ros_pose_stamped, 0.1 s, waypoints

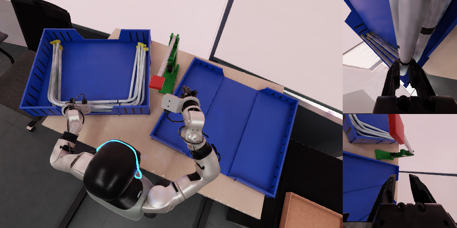R 378 -52 345, 72 49 -49, 53 6 84, 29. L 207 476 71, 37 70 -61, -67 -25 -70, 13. Camera 20 -142 964, 38 14 -92, 43 -90 4
right_pose: {position: {x: 0.3777, y: -0.0515, z: 0.3453}, orientation: {x: 0.498, y: 0.707, z: 0.470, w: 0.179}}
right_gripper: {position: 0.0289}
left_pose: {position: {x: 0.2070, y: 0.4763, z: 0.0714}, orientation: {x: -0.791, y: 0.423, z: 0.002, w: 0.442}}
left_gripper: {position: 0.0129}

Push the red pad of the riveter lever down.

right_pose: {position: {x: 0.3776, y: -0.0510, z: 0.3451}, orientation: {x: 0.497, y: 0.707, z: 0.470, w: 0.179}}
right_gripper: {position: 0.0302}
left_pose: {position: {x: 0.2065, y: 0.4752, z: 0.0677}, orientation: {x: -0.793, y: 0.420, z: -0.002, w: 0.441}}
left_gripper: {position: 0.0000}
